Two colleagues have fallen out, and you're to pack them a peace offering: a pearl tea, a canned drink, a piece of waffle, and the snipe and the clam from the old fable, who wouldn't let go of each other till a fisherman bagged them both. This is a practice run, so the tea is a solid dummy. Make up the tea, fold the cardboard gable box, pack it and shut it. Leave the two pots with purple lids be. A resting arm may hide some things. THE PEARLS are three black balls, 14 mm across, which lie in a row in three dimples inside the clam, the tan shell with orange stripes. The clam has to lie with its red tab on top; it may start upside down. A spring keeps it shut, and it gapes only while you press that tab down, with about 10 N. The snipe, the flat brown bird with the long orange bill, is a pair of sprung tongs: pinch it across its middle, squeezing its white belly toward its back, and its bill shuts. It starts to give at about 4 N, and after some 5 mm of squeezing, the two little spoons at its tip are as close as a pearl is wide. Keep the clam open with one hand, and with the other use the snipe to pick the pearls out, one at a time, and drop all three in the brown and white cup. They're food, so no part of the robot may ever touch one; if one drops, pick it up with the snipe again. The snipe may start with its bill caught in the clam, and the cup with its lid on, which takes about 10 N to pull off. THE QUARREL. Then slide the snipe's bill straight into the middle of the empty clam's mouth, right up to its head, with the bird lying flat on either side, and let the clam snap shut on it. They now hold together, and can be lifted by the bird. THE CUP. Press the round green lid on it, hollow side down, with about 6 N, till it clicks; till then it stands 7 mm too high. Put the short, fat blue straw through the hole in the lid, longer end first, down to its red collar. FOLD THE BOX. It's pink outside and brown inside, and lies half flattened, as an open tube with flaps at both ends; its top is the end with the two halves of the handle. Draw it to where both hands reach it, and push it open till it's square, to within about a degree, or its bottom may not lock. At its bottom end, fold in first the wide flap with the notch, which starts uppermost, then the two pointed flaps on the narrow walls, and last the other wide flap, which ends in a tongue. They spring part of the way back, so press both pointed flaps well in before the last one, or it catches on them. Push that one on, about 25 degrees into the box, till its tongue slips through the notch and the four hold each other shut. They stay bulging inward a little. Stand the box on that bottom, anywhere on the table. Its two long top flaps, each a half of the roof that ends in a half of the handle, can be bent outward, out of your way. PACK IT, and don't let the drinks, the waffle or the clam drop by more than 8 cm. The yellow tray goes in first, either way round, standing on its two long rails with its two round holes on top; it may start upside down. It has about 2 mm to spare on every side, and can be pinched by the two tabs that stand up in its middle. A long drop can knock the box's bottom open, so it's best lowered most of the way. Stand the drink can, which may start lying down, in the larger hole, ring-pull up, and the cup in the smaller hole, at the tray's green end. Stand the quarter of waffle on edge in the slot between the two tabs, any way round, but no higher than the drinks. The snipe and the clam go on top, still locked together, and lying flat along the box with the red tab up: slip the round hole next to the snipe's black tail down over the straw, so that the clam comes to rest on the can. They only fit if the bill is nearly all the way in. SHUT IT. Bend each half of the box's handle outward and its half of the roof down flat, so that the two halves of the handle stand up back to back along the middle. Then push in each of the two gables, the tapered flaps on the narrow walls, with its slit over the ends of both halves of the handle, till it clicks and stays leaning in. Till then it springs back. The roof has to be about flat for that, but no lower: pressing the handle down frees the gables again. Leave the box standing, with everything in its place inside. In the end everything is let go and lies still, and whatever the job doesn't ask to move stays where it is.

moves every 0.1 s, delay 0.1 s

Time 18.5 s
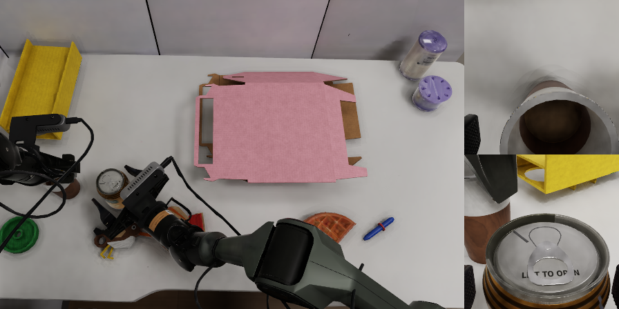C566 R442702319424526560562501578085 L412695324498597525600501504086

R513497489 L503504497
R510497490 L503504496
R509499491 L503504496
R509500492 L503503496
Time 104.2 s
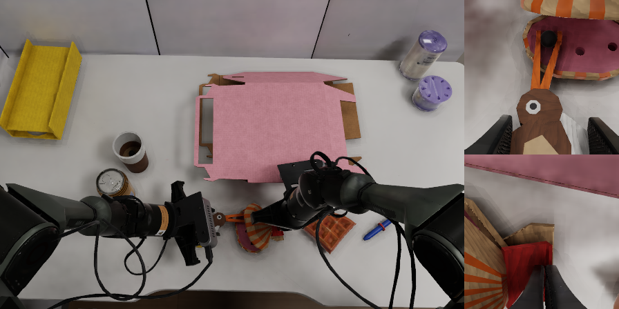C566 R530710300481598495597519516000 L494708301564575517524501403045

R502508501 L498501496499500500505
R502508501 L498501496
R502508501 L498501496
R502508501 L484496494
R502508501 L471491491
R502508501 L460479489502497499500
R502508501 L456469489505493498500
R502508501 L462467498507487496500
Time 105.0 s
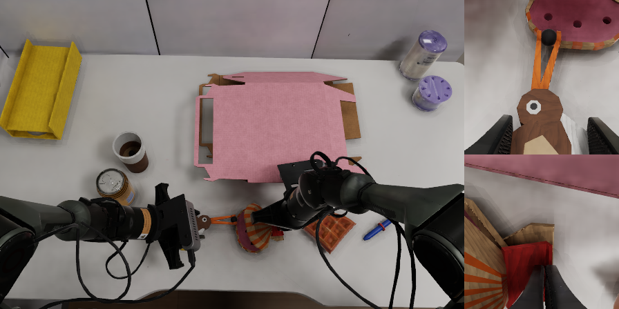C566 R530710300481598495597519516000 L484704299563576518525502403045

R502508501 L468470508506482495500
R502508501 L472475515505479495500
R502508501 L471478519504477495500
R502508501 L469482521503476495500
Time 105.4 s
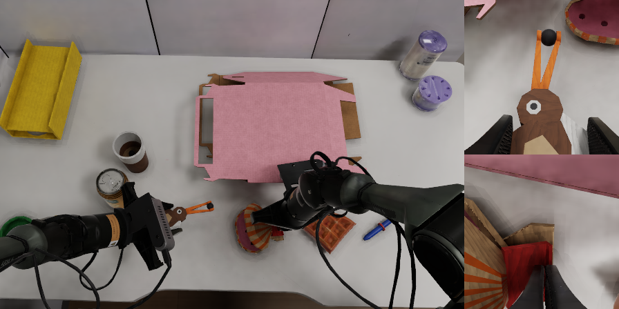C566 R530710300481598495597519516000 L474695301561571535542508410045

R502508501 L468485521503475496500
R502508501 L467486519502475496500
R502508501 L465486518502475496500
R502508501 L464487516502476496500
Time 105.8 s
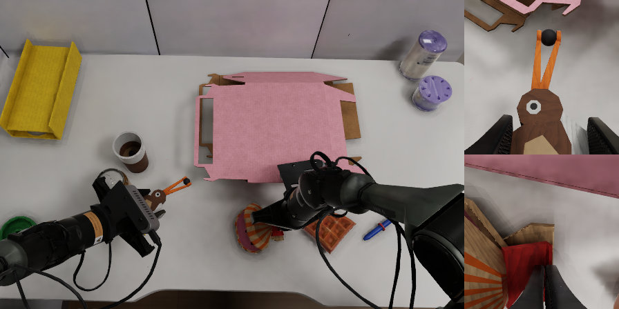C566 R530710300481598495597519516000 L465691308552567552565508424045

R502508501 L464488515502476495500
R502508501 L464490514501476495500
R502508501 L467491513501478495500
R502508501 L473493510500483497500
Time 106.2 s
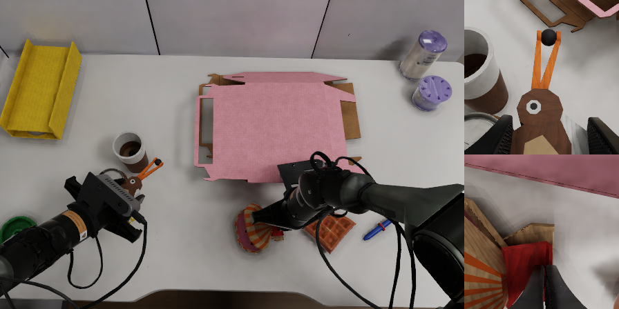C566 R530710300481598495597519516000 L454687313540564565582506443045

R502508501 L479497510499487497500
R502508501 L484499511499489498500
R502508501 L487499512499491498500
R502508501 L488500513499492498500
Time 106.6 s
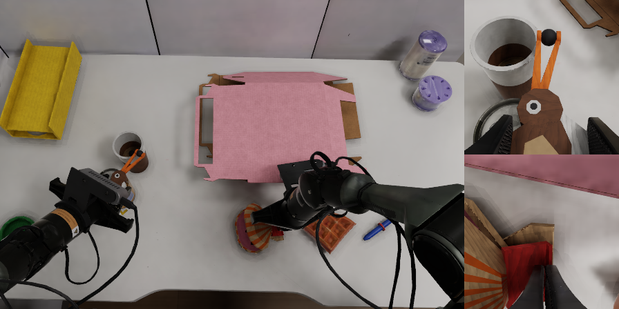C566 R530710300481598495597519516000 L448687315533564569589504454045

R502508501 L490500512499494499500
R502508501 L491500511499495499500
R502508501 L491499511499495499500
R502508501 L491499511499495499500
